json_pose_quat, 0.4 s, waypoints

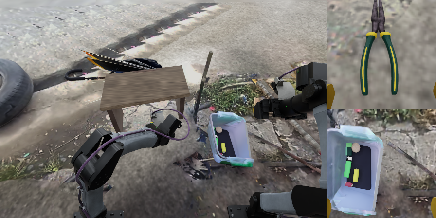R 280 -356 313, 46 0 -89, -1 -100 -1, 93. L 373 66 75, 69 11 -72, 16 -99 -1, 93. Camera -99 51 817, 63 -2 -77, -4 -100 0
{"right": {"position": [0.280, -0.356, 0.313], "rotation": [0.004, -0.971, 0.008, -0.238], "gripper": 0.093}, "left": {"position": [0.373, 0.066, 0.075], "rotation": [0.032, -0.924, -0.072, -0.373], "gripper": 0.093}}

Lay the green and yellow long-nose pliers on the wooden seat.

{"left": {"position": [0.411, 0.078, 0.017], "rotation": [0.035, -0.926, -0.080, -0.367]}}
